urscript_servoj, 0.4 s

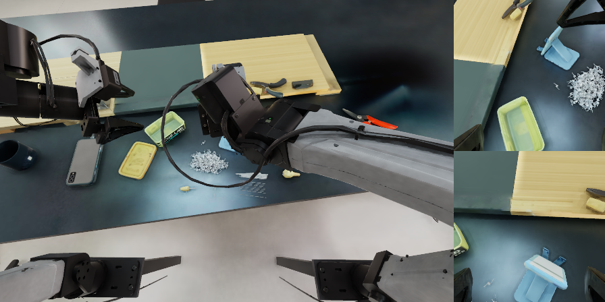R joints 51 101 76 -21 29 27, 359 5 139, 76 17 -62, 21 -98 -1, 84. L joints 2 80 67 -48 44 63, 324 205 182, 37 -69 -62, -92 -36 -16, 85. Camera 59 -3 518, 44 1 -90, 1 -100 -1
servoj([0.8916, 1.7573, 1.3215, -0.3584, 0.5032, 0.4723]) # right
rq_move(38) # right
servoj([0.0315, 1.3949, 1.1774, -0.8450, 0.7703, 1.0978]) # left
rq_move(35) # left

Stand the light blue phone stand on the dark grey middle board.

servoj([0.9789, 1.9280, 1.5361, -0.6762, 0.7537, 0.9456]) # right
rq_move(36) # right
servoj([0.0315, 1.3890, 1.1814, -0.8549, 0.7738, 1.0988]) # left
rq_move(36) # left
